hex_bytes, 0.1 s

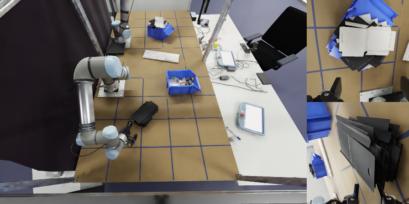R -176 914 343, 26 49 83, -34 85 -40, 28. L 54 598 1730, -9 96 -28, 5 -27 -96, 87. Camera 1018, -1 87 49, 100 1 0

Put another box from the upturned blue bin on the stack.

7ED7CF7C5800800800ADA80080080080080080001A
